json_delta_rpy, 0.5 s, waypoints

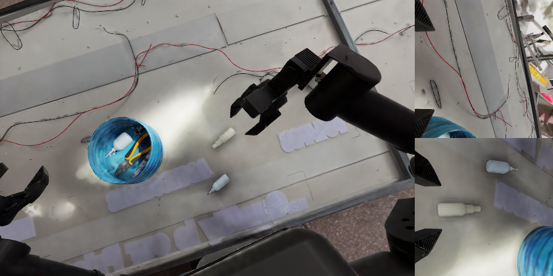R 309 -151 95, -17 44 -88, 93 37 1, 63. L 371 442 156, 74 -30 -60, -37 -93 1, 103. Camera 206 -7 755, 14 -5 -99, -30 -95 0

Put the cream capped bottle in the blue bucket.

{"right": {"position": {"x": -2.9, "y": 13.5, "z": -18.1}, "rotation": {"roll": -0.2, "pitch": 0.5, "yaw": 1.1}, "grip": 0.60}}
